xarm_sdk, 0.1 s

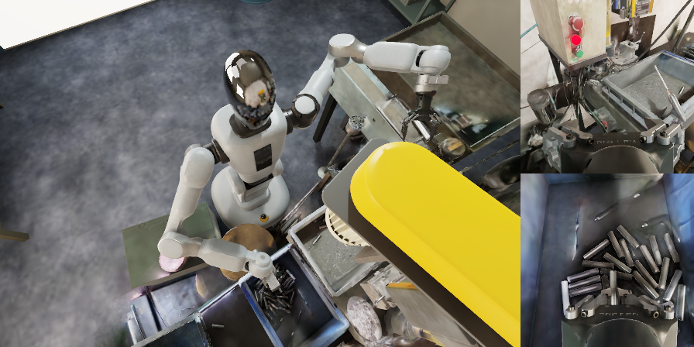R 538 -147 -155, 40 10 -91, 8 -99 -7, 10. L 295 582 293, 71 -39 -58, -49 -87 -2, 102. Camera 449 -196 1212, -32 16 -93, 45 89 0
right.set_servo_cartesian([538.1, -147.0, -155.0, -175.5, -24.2, 3.0])
right.set_gripper_position(87)
left.set_servo_cartesian([295.4, 582.3, 293.1, -177.7, -54.6, -31.5])
left.set_gripper_position(850)

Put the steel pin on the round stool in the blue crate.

right.set_servo_cartesian([538.9, -148.6, -154.0, -175.7, -24.3, 3.1])
right.set_gripper_position(0)
